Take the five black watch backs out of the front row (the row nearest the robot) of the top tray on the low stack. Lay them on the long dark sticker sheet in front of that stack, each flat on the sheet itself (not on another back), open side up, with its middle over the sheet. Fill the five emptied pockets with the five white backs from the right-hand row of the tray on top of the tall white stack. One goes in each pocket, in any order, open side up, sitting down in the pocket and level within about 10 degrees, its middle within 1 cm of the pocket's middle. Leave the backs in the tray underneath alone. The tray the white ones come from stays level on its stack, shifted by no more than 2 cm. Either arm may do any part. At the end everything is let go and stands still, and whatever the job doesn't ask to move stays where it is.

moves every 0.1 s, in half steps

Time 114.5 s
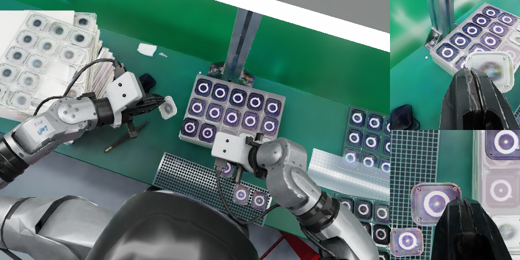C577 R516665271456589510526502597001e560622230 L485641297581548534540499408002e415606249

R497498492 L528516488499512501500e506492528
R498498490 L532516487500514500500
R498498490 L532518487499512499500
R498500490 L531520485497512500500
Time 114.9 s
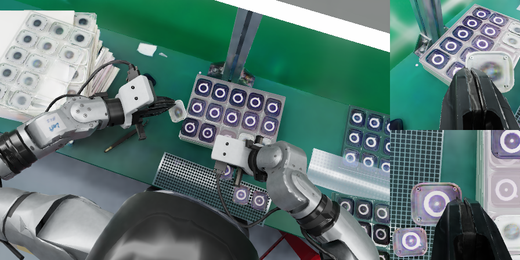C577 R516666270456589510526502597001e561622229 L490643296584547528533499405002e417606254

R498500490 L529522484496512502500
R498500490 L529522484497512500500
R500500492501496499500 L524522487497510503500
R500500492 L522524485497510503500
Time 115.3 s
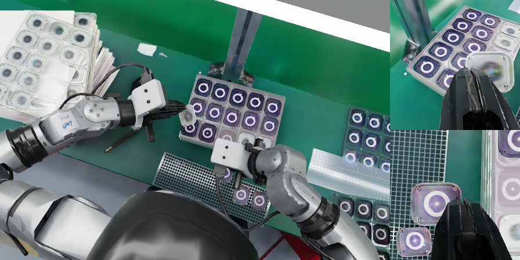C577 R516666268456589510525502597001e561622228 L495645295585547523526499404002e419610258

R500500492 L522524485496512504500
R497500492 L527524487496512504500
R497502489 L528524485497514506500
R498502490 L528526482497514506500
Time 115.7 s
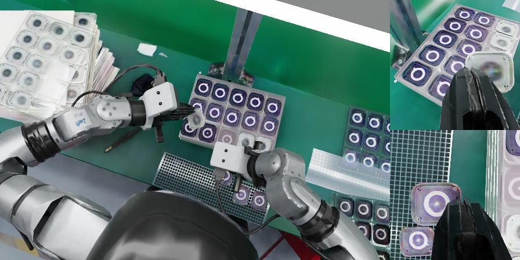C577 R516667267456589510525501597001e561623227 L500648294586548518520500402002e422614261

R498502490 L527526484497514506500
R498500490 L527524484497514506500
R498500490 L521520487497512506500
R500500492 L521520487497510506500
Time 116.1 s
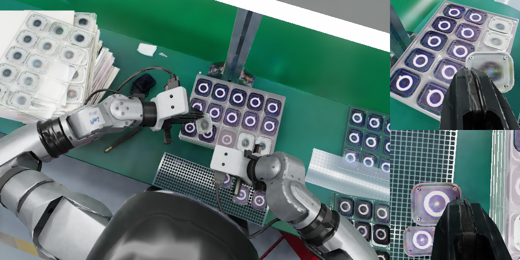C577 R516668265456589510525501597001e561623225 L504651292586550511514499401002e425618264

R500502492 L524520487499510507500
R500504492 L528520488499512507500
R498502490 L527522487499512507500
R497502492 L522522488499512507500
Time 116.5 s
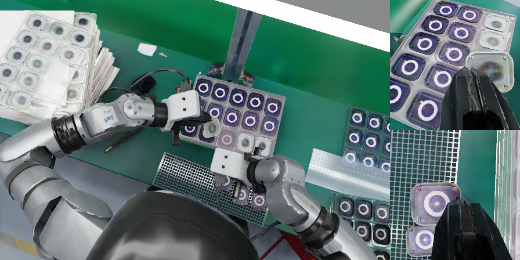C577 R516669264457590510525501597001e561623224 L509654291585552507509499400002e429621266

R497502492 L520520488499510507500
R498502493 L520516491499510507500
R498500493 L520512491500510506500
R498500493 L517512491500508506500
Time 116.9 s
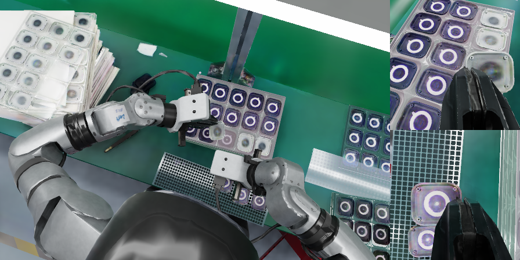C577 R516669263457590510525501597001e562624223 L512658290583556502504499400002e433623269

R497500494 L514510491499508504500
R497500494501496501500 L514508491500512508500
R497500494 L514506494502518513500
R498500493 L513506493502520518500
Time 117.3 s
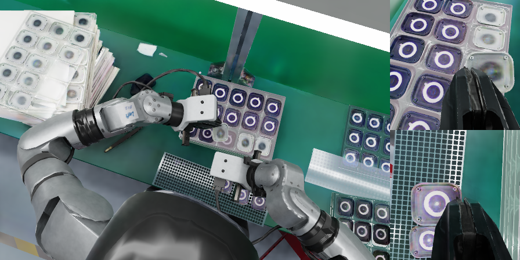C577 R516670263456589510524501597001e562624223 L514659289580560497497499400002e436623272

R498500493 L510508493500516517500
R497500494 L507508493500514517500
R497500494 L506506494500514514500
R497500494 L507504496503514514500
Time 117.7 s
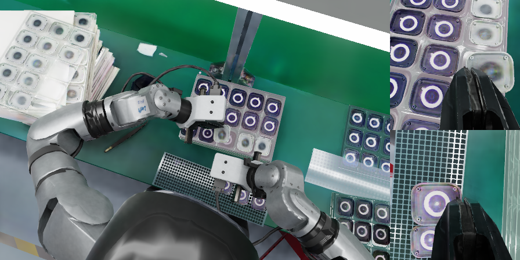C577 R516670262456589510524501597001e562624222 L516660289574567491489499401002e440622276

R497500494 L508506494503512514500
R497500494 L510504496503512514500
R497498494500496500500 L506502497502510510500
R498498496 L504502498503508511500
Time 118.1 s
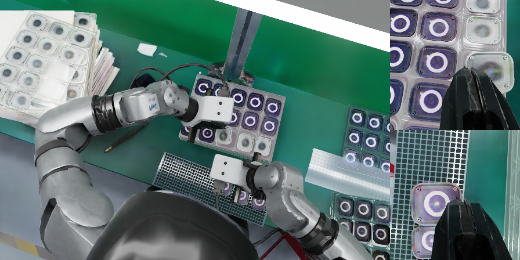C577 R516671262456589510524501597001e562624222 L517661288568572488484499401002e443621278

R498498496 L507502498505510513500
R498500496 L510502498506512514500
R498500496 L507504498505512515500
R497502494 L507504498505510515500
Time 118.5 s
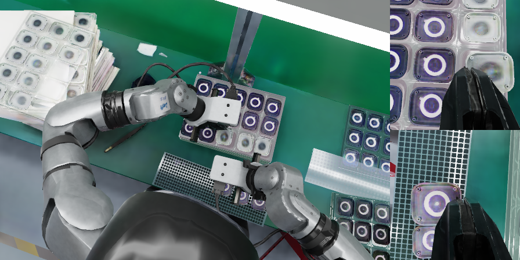C577 R516671261456589510523501597001e562624221 L518663288561578485478499403002e447620281

R498502496 L506500500503508511500
R498500496 L503498500503506506500
L501496501
L504494501
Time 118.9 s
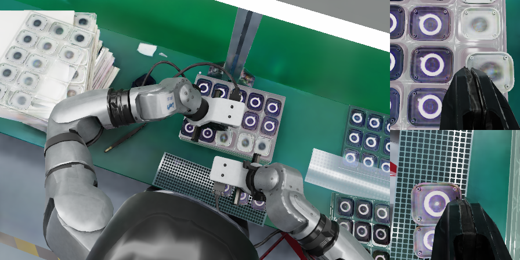C577 R516671261456589510523501597001e562624221 L518664287557580484476498403002e449619282

L506492503
L506492503
L504492501
L503496500
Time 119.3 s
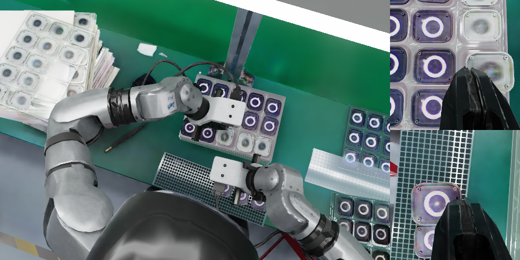C577 R516671261456589509523501597001e562624221 L518663288558580484475499403002e450619282

hold
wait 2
R500514500 L504508498
R500524500 L507518498
R501532501 L508522500
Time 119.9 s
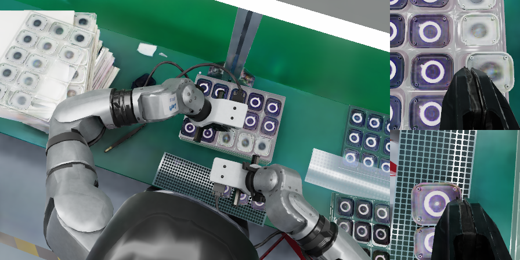C577 R516673260456589509523501597001e562625220 L519664287558580483473499404002e450620282

R500526503 L503524500
R500524503 L499524501
R500518503 L499520501
R499514501 L499516501
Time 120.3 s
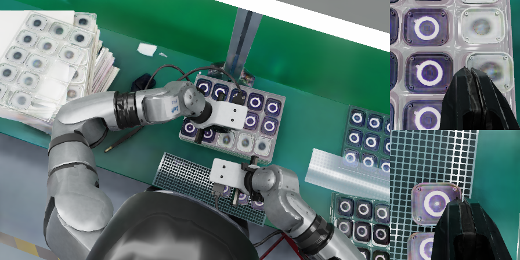C577 R516676261456589509523501597001e561626220 L520667287558580483474499404002e451621281

R499508501 L499510501
R499504501 L497508500
R500502500500498500514 L497508500499500501514
R500502500500498500510 L496508499499500501508
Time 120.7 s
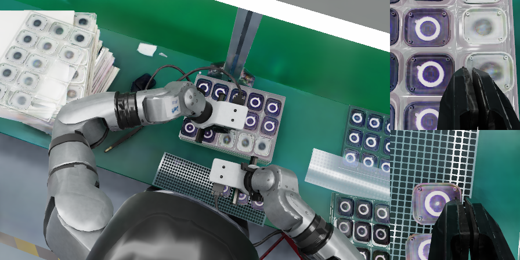C577 R516677261456589509522501597003e561626220 L520667287558580484473500404004e451621281

R500502500500500500507 L496506499
hold
hold
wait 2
R500494500 L499494501
